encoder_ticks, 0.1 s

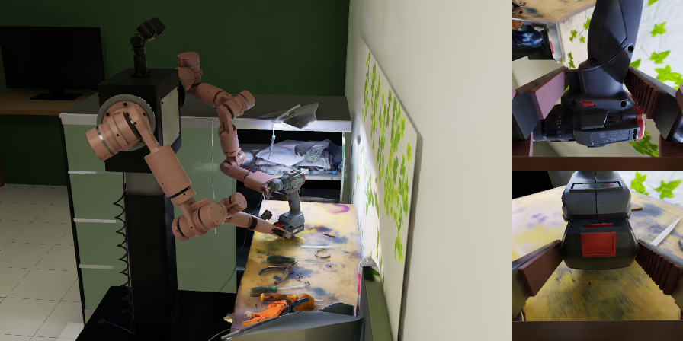R joints -60 84 30 -79 -5 28 44, 409 34 43, 55 67 -49, 76 -65 -3, 76. L joints -3 122 104 -104 -9 102 -19, 440 71 170, 80 -60 -4, 60 79 8, 63. Camera 508 -1776 931, -10 93 -34, 99 10 0
1361,3002,2393,1145,1994,2361,2551,76,2018,3438,3233,870,1945,3206,1827,63

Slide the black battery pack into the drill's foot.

1379,3018,2392,1177,2005,2350,2548,45,2018,3438,3231,870,1947,3207,1828,40
